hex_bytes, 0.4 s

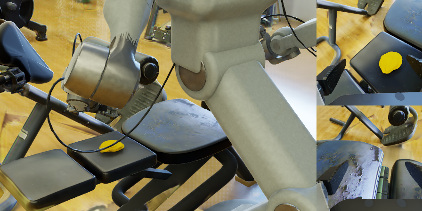R 220 548 1552, -65 56 51, 60 -4 80, 100. L -197 586 1228, -4 70 72, 99 11 -6, 100. Camera 720, 0 41 91, 100 0 0

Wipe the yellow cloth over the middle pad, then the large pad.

8008008008008008000007978818C759C722ABE000
